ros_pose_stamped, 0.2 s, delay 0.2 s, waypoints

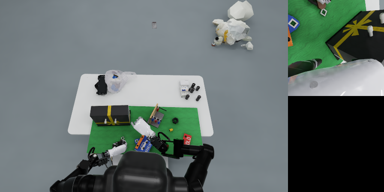R 371 39 217, 25 54 -80, 36 72 60, 58, tips -57 103 188, -61 181 203, -63 120 151, -83 124 141, -103 129 132. L 283 155 42, 65 2 -76, -9 -99 -11, 30, tips 36 112 188, 38 179 198, 43 126 147, 64 131 139, 85 135 132. Camera 34 -18 1286, 47 1 -88, 4 -100 1
right_pose: {position: {x: 0.3707, y: 0.0392, z: 0.2168}, orientation: {x: 0.218, y: 0.924, z: 0.307, w: 0.064}}
right_gripper: {position: 0.0585}
right_thumb: {thumb_x: -0.0568, thumb_y: 0.1031, thumb_z: 0.1884}
right_index: {index_x: -0.0608, index_y: 0.1810, index_z: 0.2031}
right_middle: {middle_x: -0.0631, middle_y: 0.1197, middle_z: 0.1506}
right_ring: {ring_x: -0.0832, ring_y: 0.1245, ring_z: 0.1408}
right_little: {little_x: -0.1034, little_y: 0.1293, little_z: 0.1318}
left_pose: {position: {x: 0.2828, y: 0.1548, z: 0.0419}, orientation: {x: -0.936, y: 0.063, z: -0.345, w: 0.036}}
left_gripper: {position: 0.0296}
left_thumb: {thumb_x: 0.0358, thumb_y: 0.1124, thumb_z: 0.1878}
left_index: {index_x: 0.0385, index_y: 0.1786, index_z: 0.1983}
left_middle: {middle_x: 0.0430, middle_y: 0.1264, middle_z: 0.1466}
left_ring: {ring_x: 0.0644, ring_y: 0.1313, ring_z: 0.1394}
left_little: {little_x: 0.0854, little_y: 0.1348, little_z: 0.1322}

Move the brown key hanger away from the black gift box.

right_pose: {position: {x: 0.3709, y: 0.0396, z: 0.2171}, orientation: {x: 0.218, y: 0.924, z: 0.306, w: 0.063}}
right_gripper: {position: 0.0648}
right_thumb: {thumb_x: -0.0567, thumb_y: 0.1035, thumb_z: 0.1883}
right_index: {index_x: -0.0609, index_y: 0.1805, index_z: 0.2032}
left_pose: {position: {x: 0.2842, y: 0.1536, z: 0.0422}, orientation: {x: -0.936, y: 0.060, z: -0.346, w: 0.035}}
left_gripper: {position: 0.0440}
left_thumb: {thumb_x: 0.0356, thumb_y: 0.1103, thumb_z: 0.1879}
left_index: {index_x: 0.0382, index_y: 0.1823, index_z: 0.1982}
left_middle: {middle_x: 0.0429, middle_y: 0.1264, middle_z: 0.1464}
